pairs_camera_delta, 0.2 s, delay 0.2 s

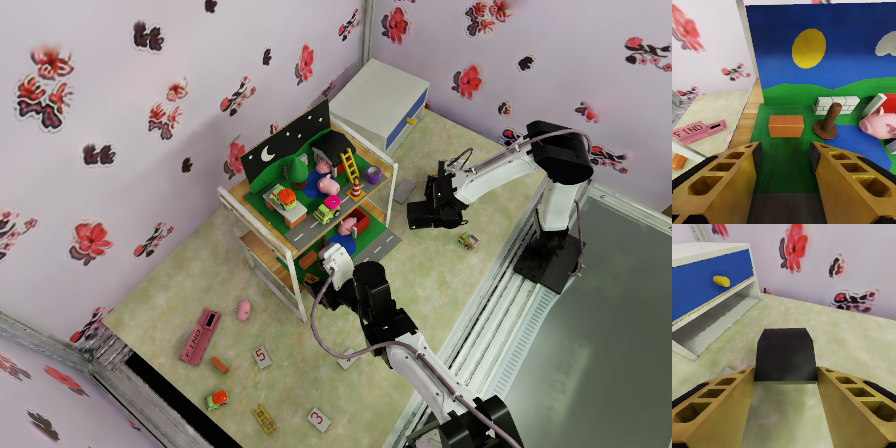R 301 -116 1164, 18 -55 82, 98 16 -11, 58. L -34 96 919, -64 -38 67, 72 -58 37, 50. Camera 1024, 0 -52 -86

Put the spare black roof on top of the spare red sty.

R: position x=-27 y=+4 z=-136 rotation rx=-1.5 ry=-9.5 rz=-20.1 grip=-10 | L: position x=+15 y=+45 z=-35 rotation rx=-4.5 ry=+6.0 rz=-8.0
